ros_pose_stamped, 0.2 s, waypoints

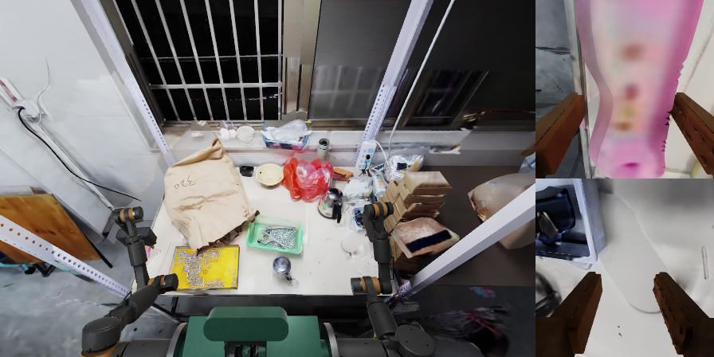R 520 -504 102, 17 -1 -99, -98 -10 -17, 29. L 461 566 76, -1 0 -100, 6 -100 0, 49. Camera -41 -54 1179, 64 2 -76, 0 -100 -3
right_pose: {position: {x: 0.5203, y: -0.5038, z: 0.1023}, orientation: {x: -0.739, y: 0.669, z: -0.066, w: 0.053}}
right_gripper: {position: 0.0293}
left_pose: {position: {x: 0.4608, y: 0.5657, z: 0.0761}, orientation: {x: -1.000, y: -0.030, z: 0.005, w: 0.001}}
left_gripper: {position: 0.0486}

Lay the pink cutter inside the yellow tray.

right_pose: {position: {x: 0.5202, y: -0.5039, z: 0.1023}, orientation: {x: -0.738, y: 0.669, z: -0.066, w: 0.053}}
right_gripper: {position: 0.0291}
left_pose: {position: {x: 0.4280, y: 0.5104, z: 0.0728}, orientation: {x: -1.000, y: -0.028, z: 0.008, w: -0.001}}
left_gripper: {position: 0.0056}
